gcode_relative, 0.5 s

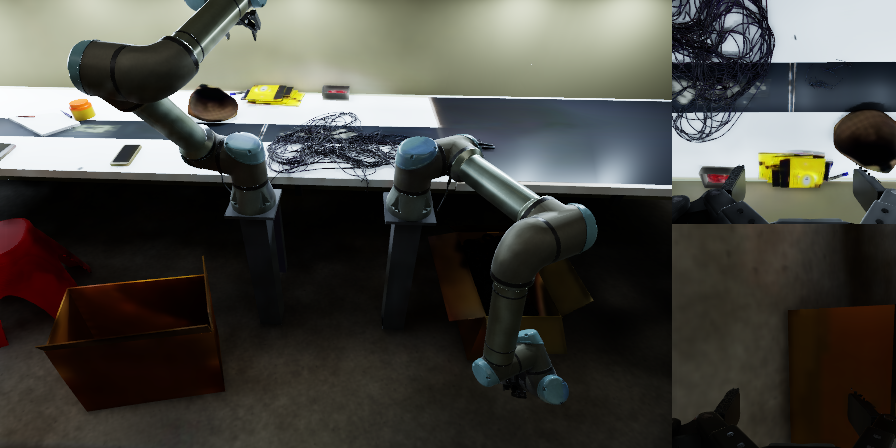R -296 -636 153, 64 0 -77, 77 0 64, 87. L 372 322 1044, 50 -1 -87, 0 100 -1, 87. Camera -1049 -74 1419, 77 4 -64, 5 -100 0

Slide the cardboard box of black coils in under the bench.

T1 G91 G1 X9.4 Y0.1 Z-0.4 A0.0 B0.0 C0.0 S87.6
